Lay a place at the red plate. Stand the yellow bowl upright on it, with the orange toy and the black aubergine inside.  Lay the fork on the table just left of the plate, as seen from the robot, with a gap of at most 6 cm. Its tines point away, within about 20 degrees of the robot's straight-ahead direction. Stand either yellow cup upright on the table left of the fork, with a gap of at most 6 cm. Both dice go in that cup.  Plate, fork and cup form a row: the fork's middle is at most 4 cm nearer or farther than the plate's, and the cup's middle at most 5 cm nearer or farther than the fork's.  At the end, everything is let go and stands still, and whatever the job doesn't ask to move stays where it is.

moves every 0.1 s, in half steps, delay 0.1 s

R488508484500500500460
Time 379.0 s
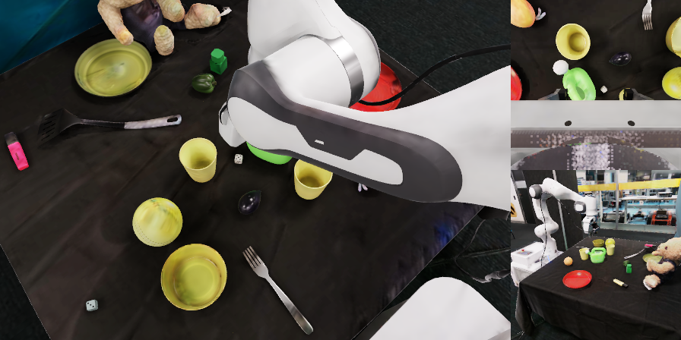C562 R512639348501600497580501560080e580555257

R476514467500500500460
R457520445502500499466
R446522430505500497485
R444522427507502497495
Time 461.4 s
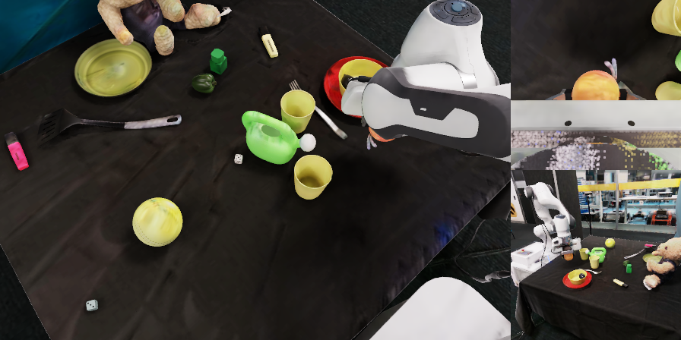C562 R569663367498600501599503488064e586556263

R512514616497480495500
R513516613497480495500
R515518614496480495500
R517520618496480495500
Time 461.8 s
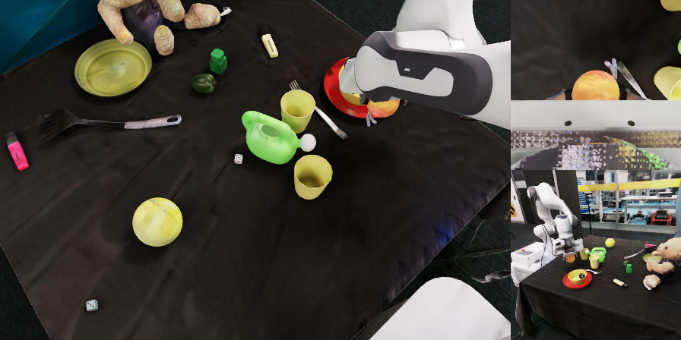C562 R569661380498600501600502500064e581559272

R517522613497480495500
R518530615497482495500
R515536614498482496500
R513540604497484497500
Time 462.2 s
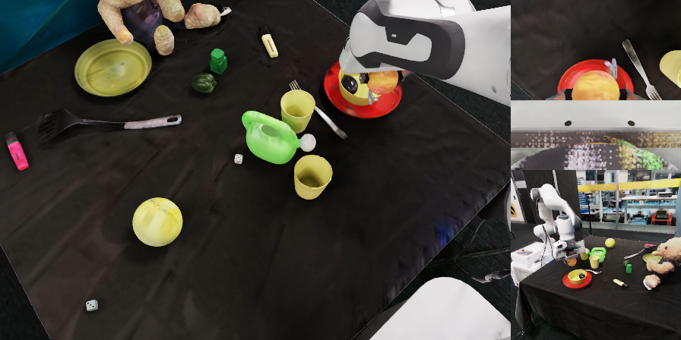C562 R571659394499600501599501510064e577563283

R512550589497490497500
R510560575497494497500
R507554554
R507556539
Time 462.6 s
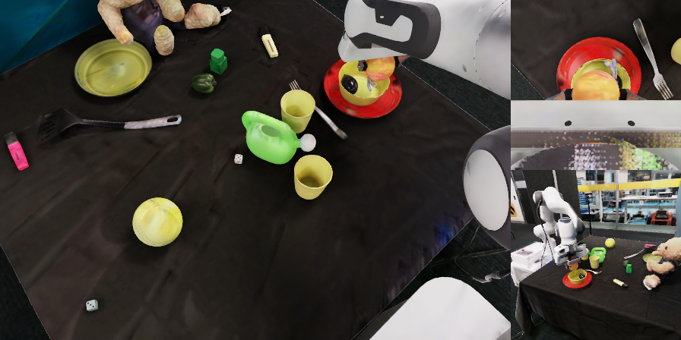C562 R571662404499600500599501516064e574569292

R507556525
R507546521
R508546518
R509546520
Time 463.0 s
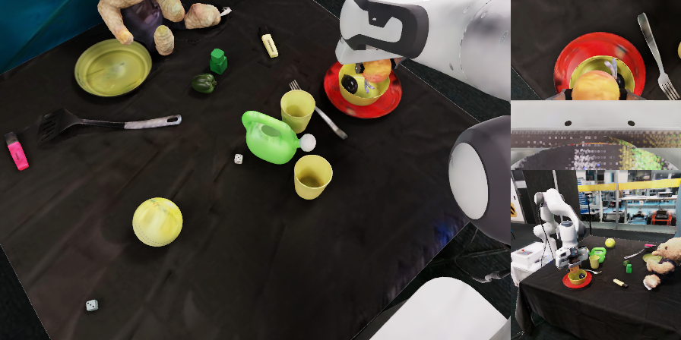C562 R571666405500600499599500517064e573571295

R509550520
R509546520
R509548520
R509548520
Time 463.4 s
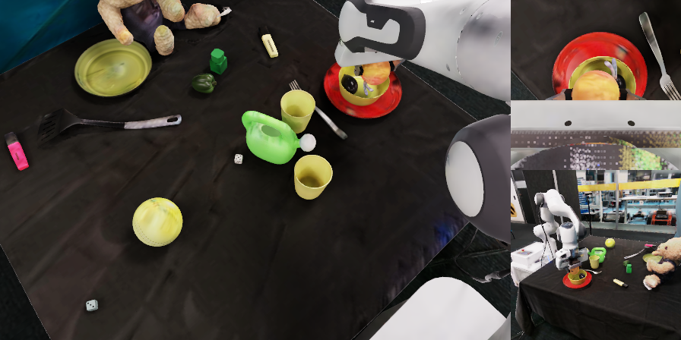C562 R571668405500600498599500517064e573572296

R508550518
R508548518
R508544518
R510538517
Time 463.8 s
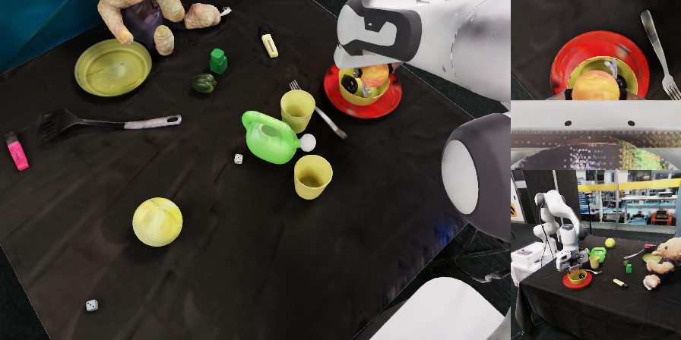C562 R571670406500600498599500517064e573572297

R510534517
R510532517
R509532516
R509530514
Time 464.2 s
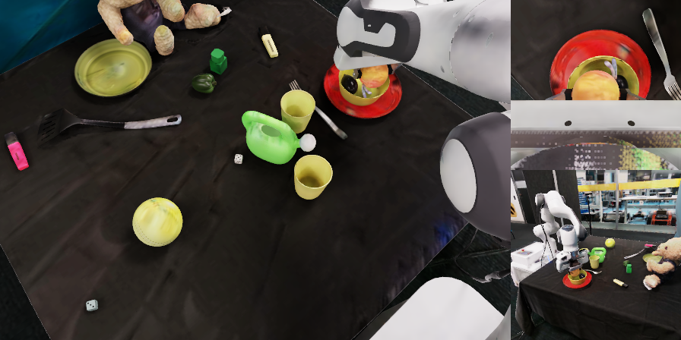C562 R571672406500600499599500517064e573573297

R505522511
R502510508
R498500505
R496494502
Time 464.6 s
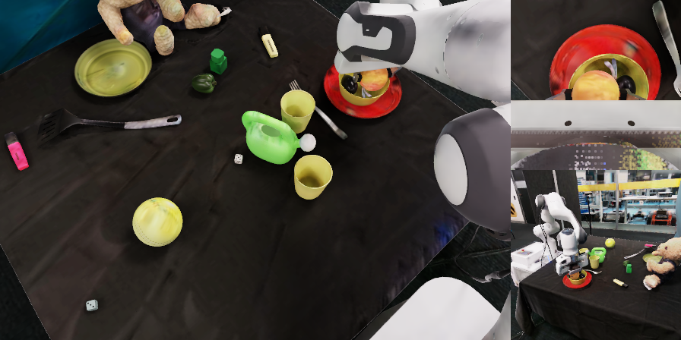C562 R573676408500600499599500516064e573575300

R497492499
R500496496
R500498496
R501498493
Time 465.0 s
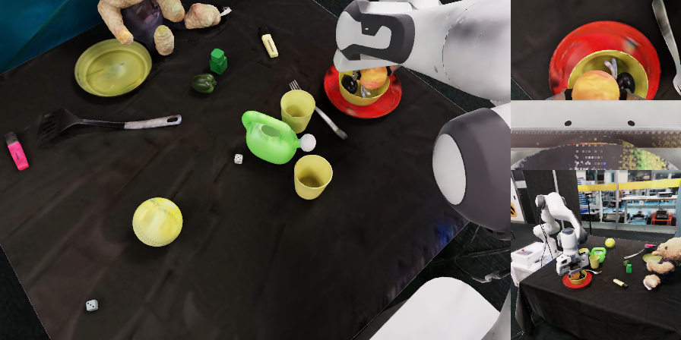C562 R572675409500600500599500517064e573575300

R501498493
R501498493
R501498493
R501498493
R500498496500500500517
R500498496500500500517
R500498496500500500509
R500498496
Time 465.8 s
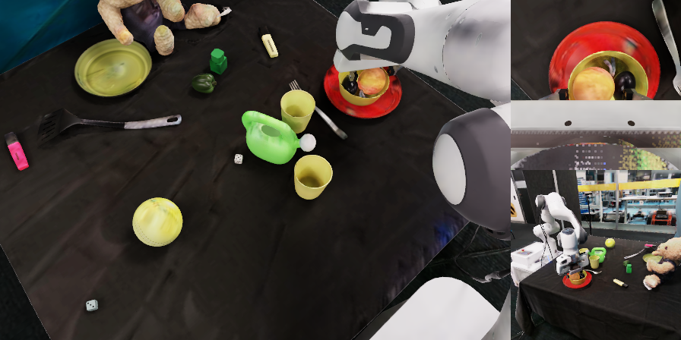C562 R572675408500600499599500517079e573575300

R500498496
R500498496
R500478496
R500458496
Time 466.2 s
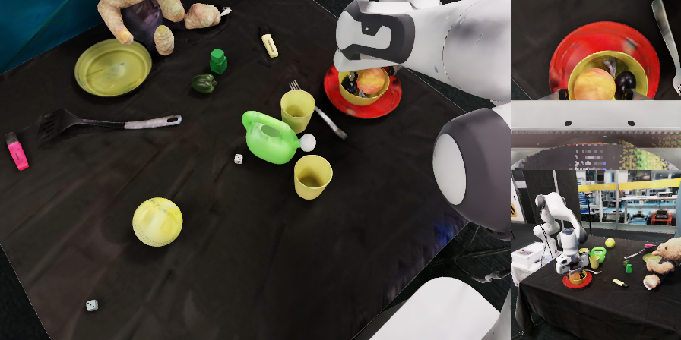C562 R572675408500600499599500517079e573575300

R486428484
R473406475
R454412462
R440428451497500495500
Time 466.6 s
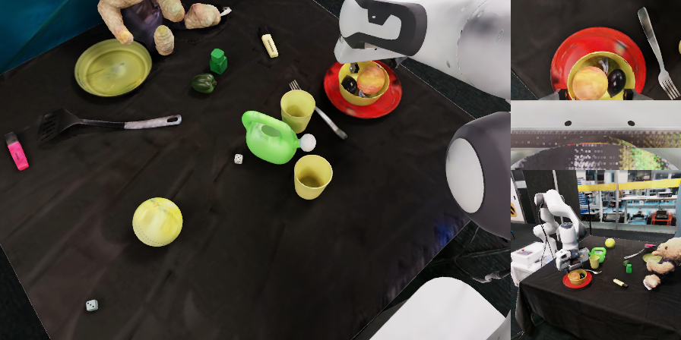C562 R570666407497600499598503517079e574572296

R440452446498502490500
R438470443495502489500
R438480443494502487500
R441484444495500489500
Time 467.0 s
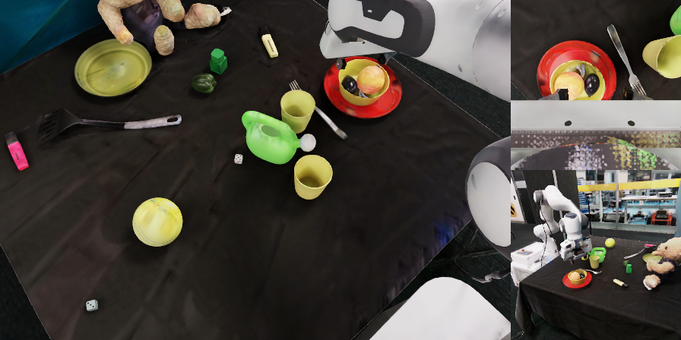C562 R559656399496600496598505518079e574567288

R439484444497500488500
R436482443497500488500
R439482444497502488500
R438484443497502488500
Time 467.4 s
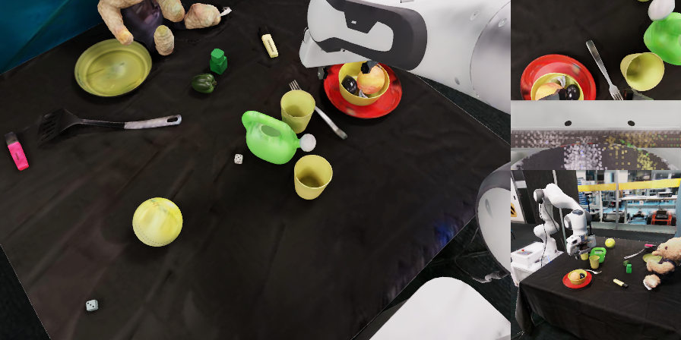C562 R548654391497600492598505519079e573564283

R436486443496500486500
R440488446496500486500
R438490447497500488500
R438490447497502488500
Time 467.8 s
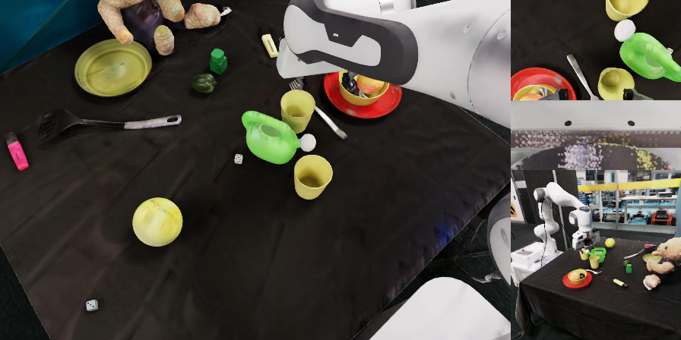C562 R537652382498599488598504520079e572562279

R442492450497502488500
R441492448499502487500
R438494447499500487500
R439494449499500487500
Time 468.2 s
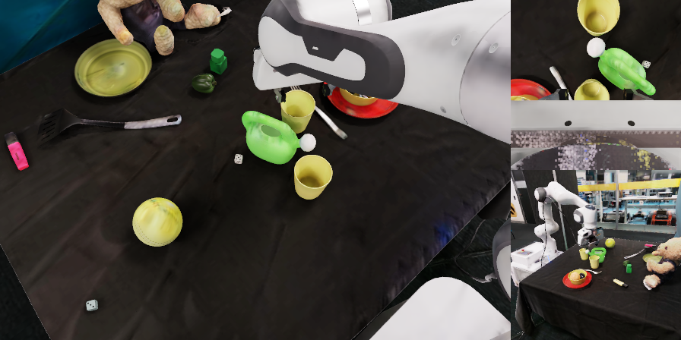C562 R526651373499599484598504520079e571562276

R439496449499500487500
R436496448499502489500
R440496451499502489500
R437498450498502490500
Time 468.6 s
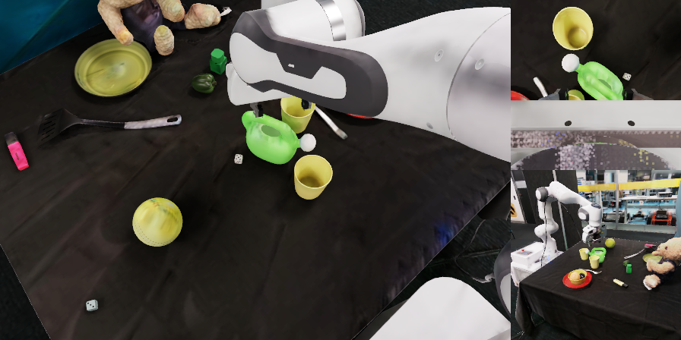C562 R515650364501598480598503522079e569561274

R434498449498502490500
R434498453498502492500
R430498453497502493495
R427498452497504495495
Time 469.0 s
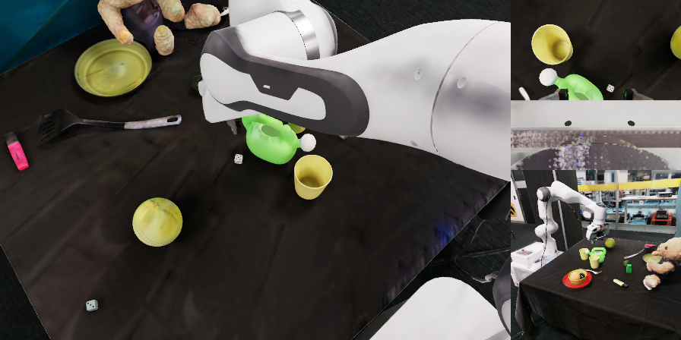C562 R505650355504597477597502524078e568561273

R427498457497504495492
R423498456496504495492
R418498456494504496492
R418500461494506496492
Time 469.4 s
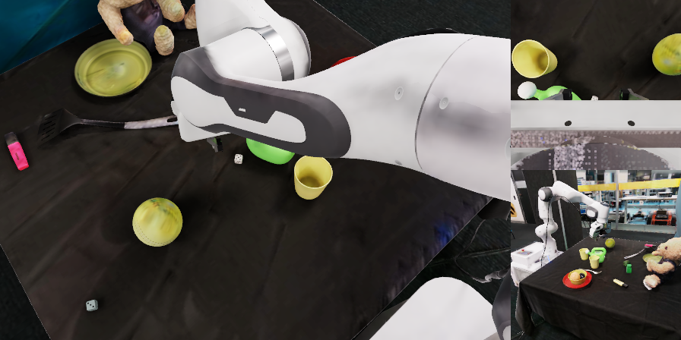C562 R495650346506597474597501525068e566561271

R414504462494506496492
R411510464493504494492
R412516466495504494492
R407518466495504494492
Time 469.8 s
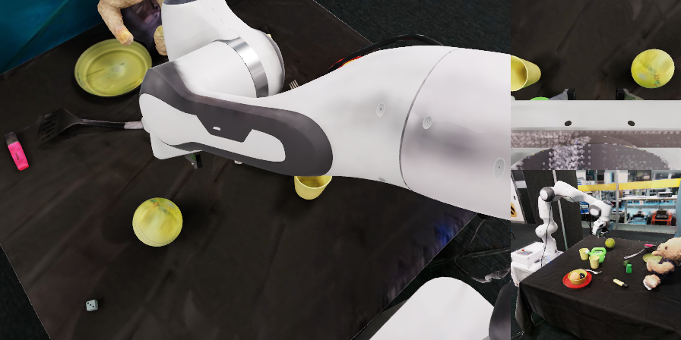C562 R485649336506596471597502526056e563562271

R404520465493504494492
R408518468493504494492
R407520466493506494492
R406520464493506494492
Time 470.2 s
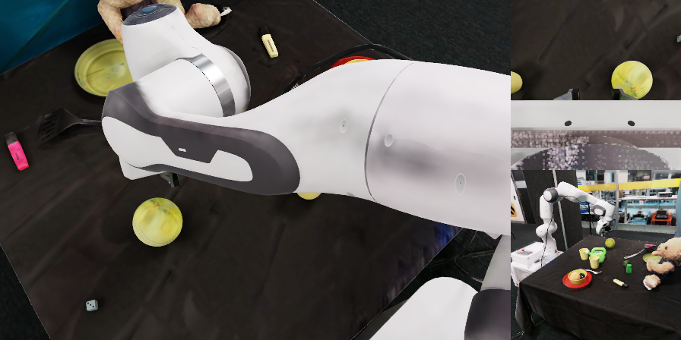C562 R475650328508594468596501527044e559564271

R409520465493506494494
R405522462493504494500
R405524460493504494500
R406526464493504494500
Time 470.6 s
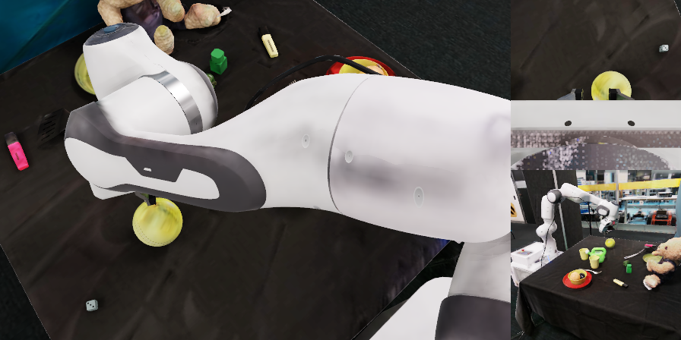C562 R464651320509593464596502527037e553566272

R405528462493504494500
R405530460492504493500
R407530461493506494500
R406532460493506494500
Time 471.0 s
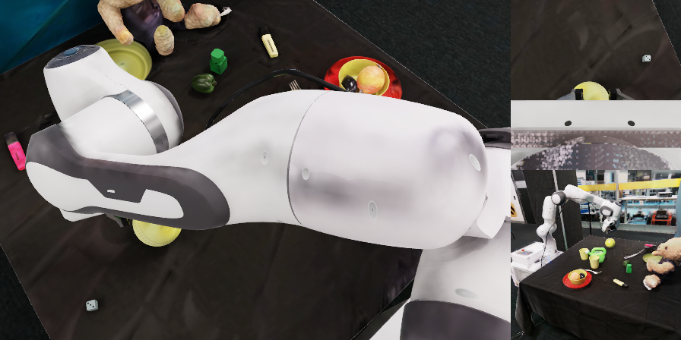C562 R453653311510591461596502528037e547570274

R406534458493504494500
R408536459493504494500
R408540459493504494500
R409546456493506494500
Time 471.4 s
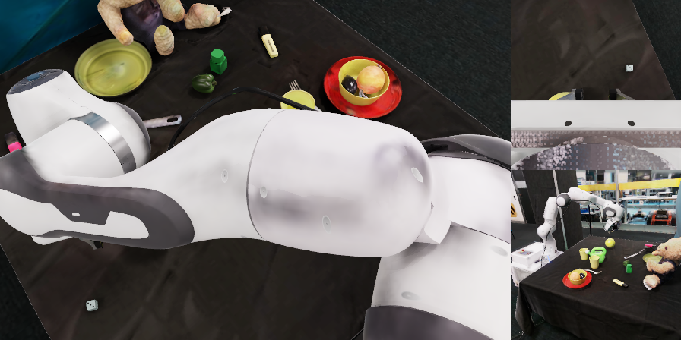C562 R443656303511590458596502529037e541575275

R413548459495506494500
R421552464496506495500
R431552470497506495500
R441550477498506496500
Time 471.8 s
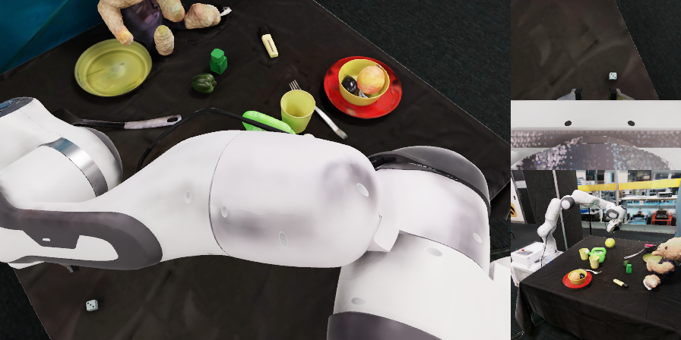C562 R434661295513589455595502530037e534580275

R449546484498508496500
R455540488501508497500
R461532496501508497500
R466530498502508499500
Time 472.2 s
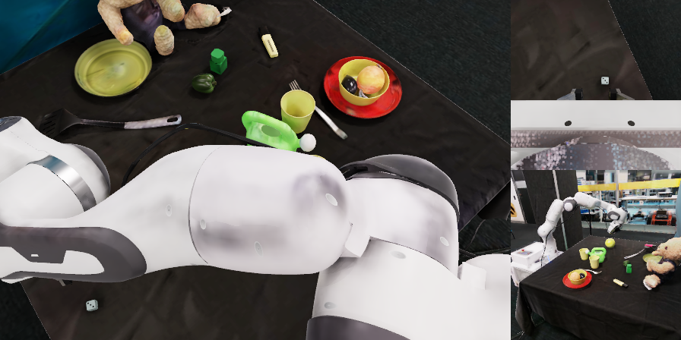C562 R430666291514588454595501530037e531584275

R469532499502508499500
R471534500502508499500
R472538497502508499500
R474540497502508499500
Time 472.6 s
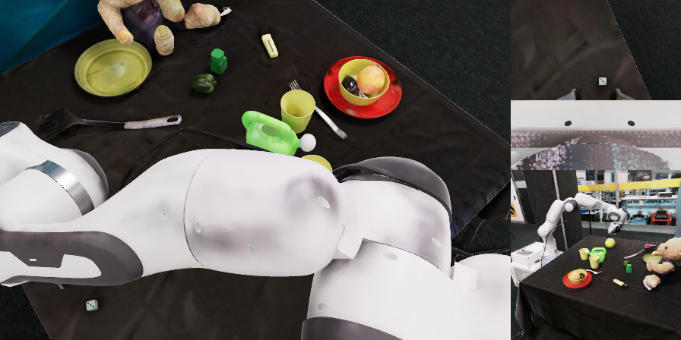C562 R429667290514588454595501531037e530585275

R474536497502508499500
R478532499502508499500
R478526501502508499500
R478522501502508499500
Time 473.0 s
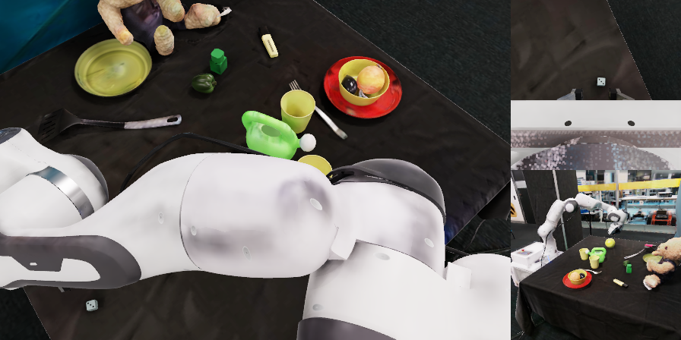C562 R428670289514588454595501531037e529586275

R479520503502508499500
R479520503502508499500
R481518502502506499500
R485514500
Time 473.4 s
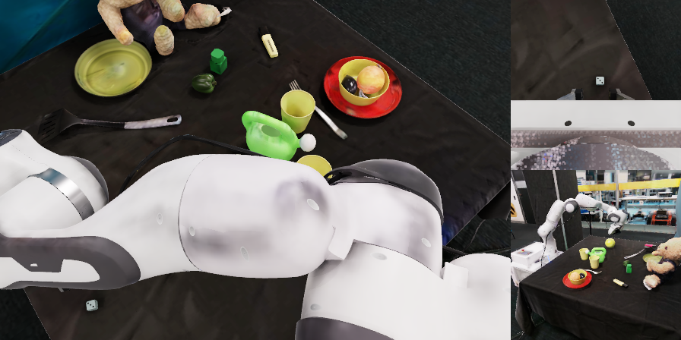C562 R427671289513588454596501529037e528587275

R489508501
R494502501
R497496503
R501494502
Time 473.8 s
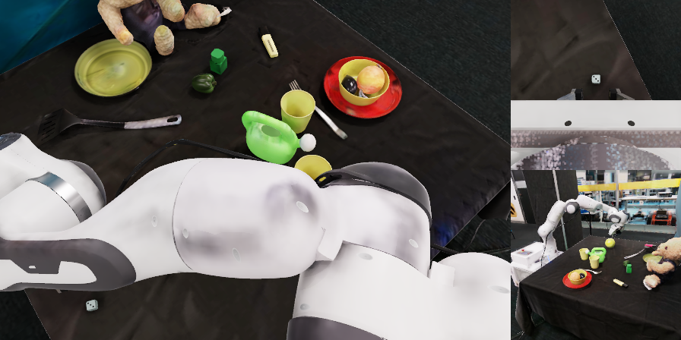C562 R425673289513588454596500527037e527589276

R503496501
R504498500
R506500499
R506500499
R506500499
R506500499
R506500499
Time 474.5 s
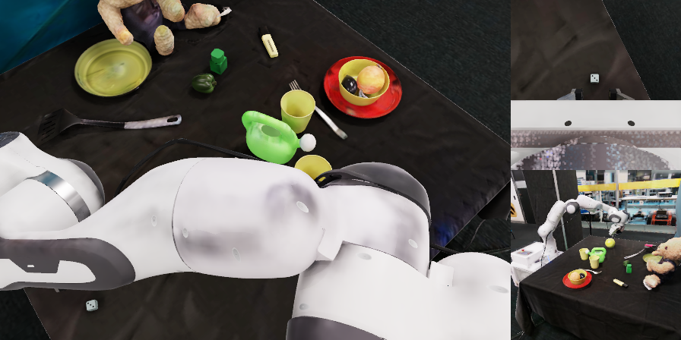C562 R425672290512588454596501527037e527589276

R504500500
R504500500
R504500500
R506514493
R508528488
R510542480
R508550474
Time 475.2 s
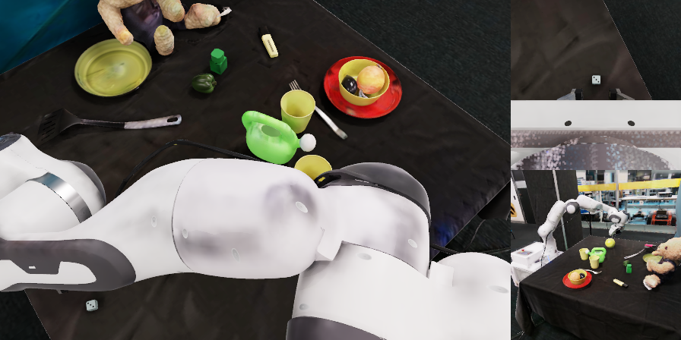C562 R426674289513588454596500527037e527589276

R503542479
R502538481
R501534484
R500532487
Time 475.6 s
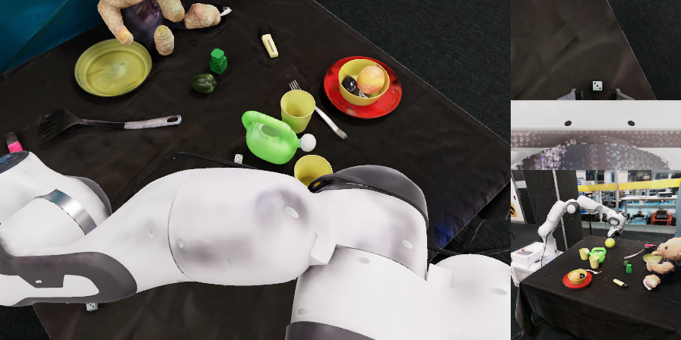C562 R427679286514588454596499527037e526589275

R501528488
R499526489
R499524489
R499524489
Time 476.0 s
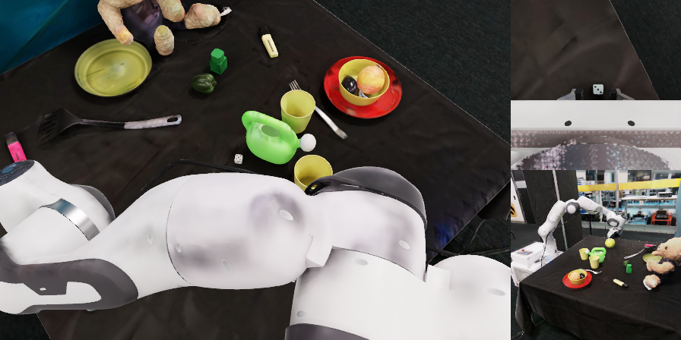C562 R428683284514588454596498527037e526589275

R499524487
R498524490
R497518493
R496514495
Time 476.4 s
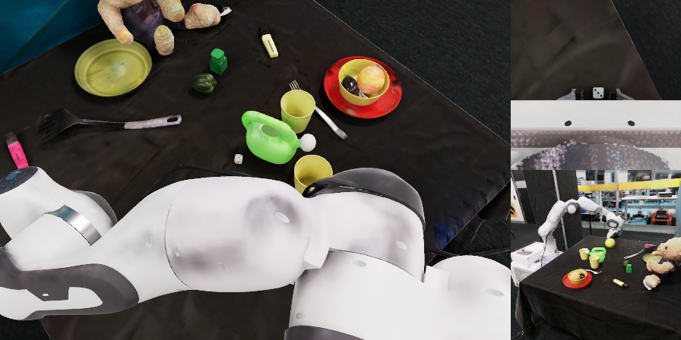C562 R428685283514588455596498527037e526589274

R497510497
R497508497
R497506497
R498504496
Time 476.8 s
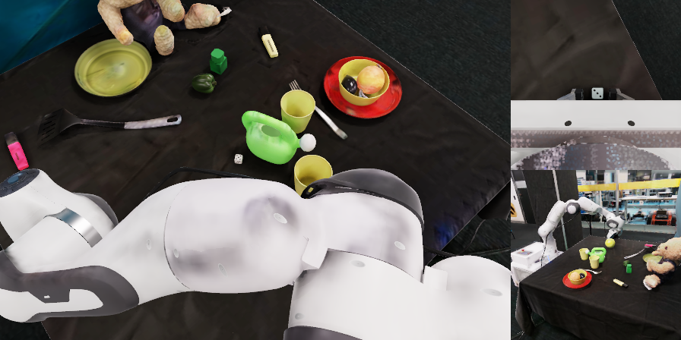C562 R428686283514588455596499527037e526590274

hold
hold
hold
hold
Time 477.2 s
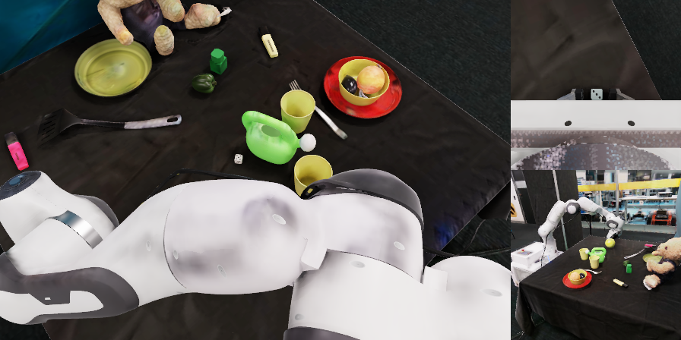C562 R428687282513588455596500527037e526590274

hold
hold
R501500502500500500495
R501500502500500500495
R501500502500500500492
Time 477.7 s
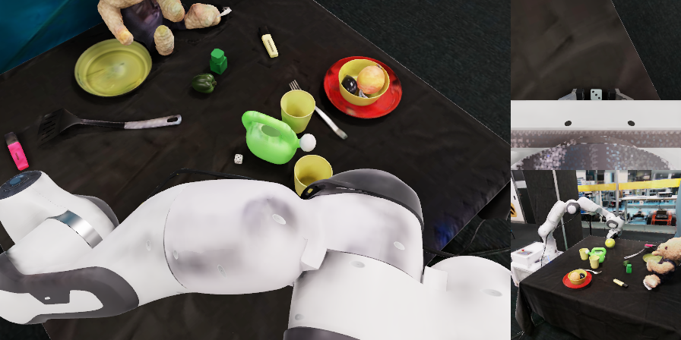C562 R428687282513588454596500528033e526590274

R501500502500502500492
R501500502500502500492
R501500502500500500492
R501500502500500500492
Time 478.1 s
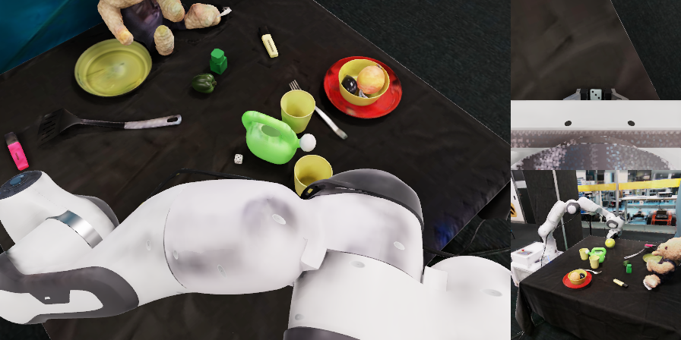C562 R428687282512588454596501527022e526590274

R501500502500500500492
R501500502500500500493
R501500502500500500494
R501500502500500500495
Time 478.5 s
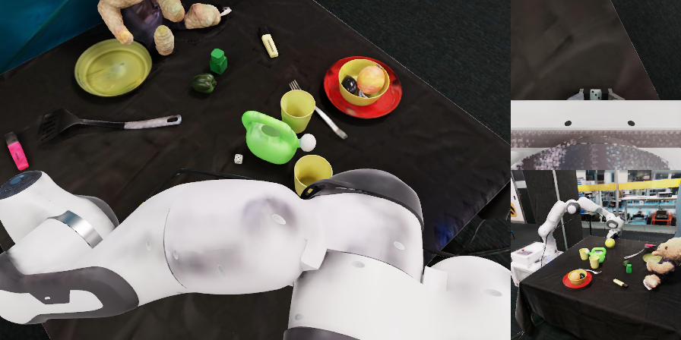C562 R428687282512588454596501527015e526590274

R501500502500500500495
R501500502500500500506
hold
hold
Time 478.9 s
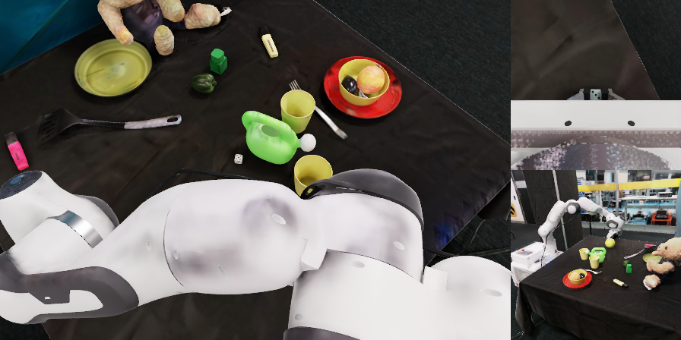C562 R428687282512588454596500527015e526589274

hold
R499480512
R497460521
R500428544500496500500
R505398559500492500500
R522386576502480504500
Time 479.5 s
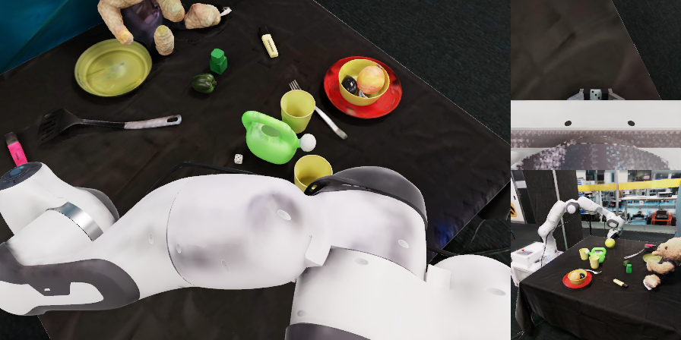C562 R428683285512588454596501527015e527589275

R536386587503468507500
R550406585506458508500
R557426580508454507500
R545450559509462505500
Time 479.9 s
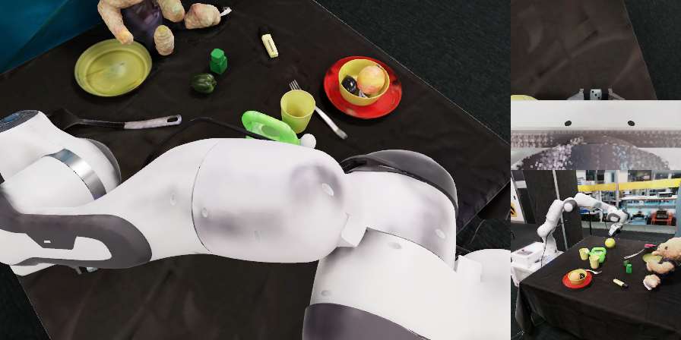C562 R433668298513588455591508541015e531584277

R548458555511462504500
R552460555511458504500
R549464548510464502500
R557462553511462504500
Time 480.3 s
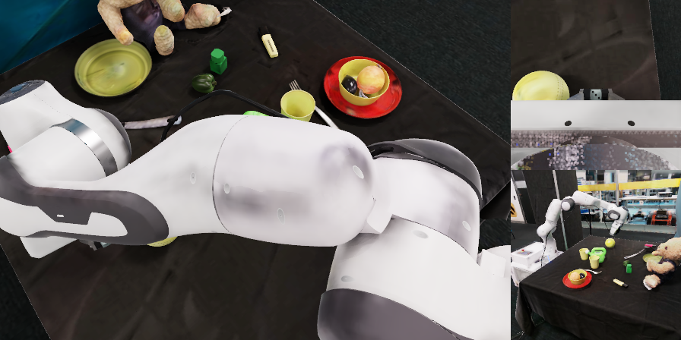C562 R439662306516590459581512557015e535582279

R564460558511460504500
R561466551511464504500
R568466552511464504500
R574466556511460504500
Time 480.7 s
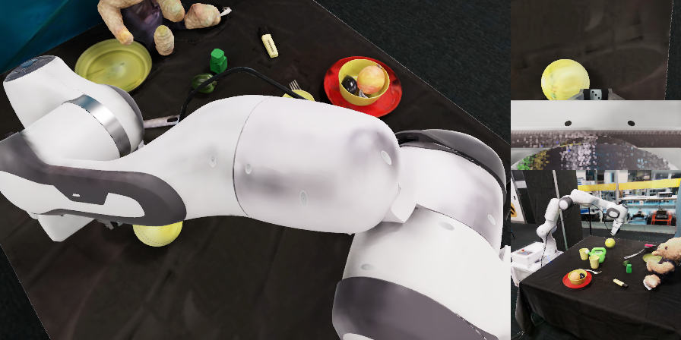C562 R445658315518591463569515571015e539579280

R567470546510466502500
R571470549511464504500
R575470553511460504500
R566474547511464504500
